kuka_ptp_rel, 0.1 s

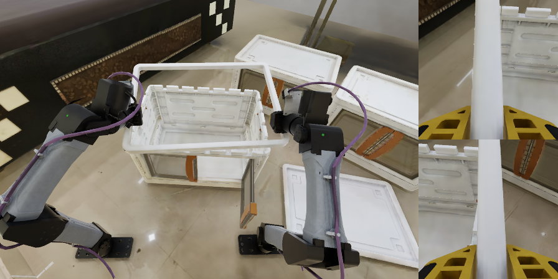R joints -8 71 95 -58 -9 -6, 331 -330 384, 83 3 -56, 4 -100 1, 18. L joints -33 87 110 -64 -30 -22, 353 173 392, 83 5 -56, 5 -100 0, 18. Camera -114 -67 831, 61 -4 -79, -2 -100 3

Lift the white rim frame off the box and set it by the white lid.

R: PTP_REL {A1 -0.08, A2 -0.02, A3 0.13, A4 -0.36, A5 -0.75, A6 0.03}
R: GRIP(0.0)
L: PTP_REL {A1 -0.33, A2 0.06, A3 0.12, A4 -0.13, A5 -0.02, A6 -0.05}
L: GRIP(57.5)
